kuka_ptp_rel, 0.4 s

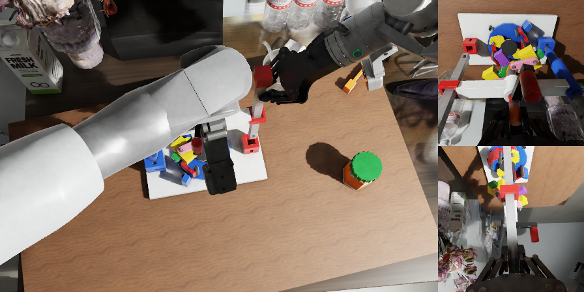R joints 116 50 -126 -85 -109 -10 -59, 470 -126 351, 4 69 -72, -100 6 0, 14. L joints -120 5 123 -82 -11 -18 -62, 476 -19 304, 27 2 -96, -3 100 2, 16. Camera 169 19 1042, 31 -7 -95, -23 -97 0

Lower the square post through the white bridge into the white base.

R: PTP_REL {A1 -1.12, A2 -0.09, A3 -0.25, A4 0.08, A5 -0.28, A6 0.97, A7 0.80}
R: GRIP(0.0)
L: GRIP(4.7)
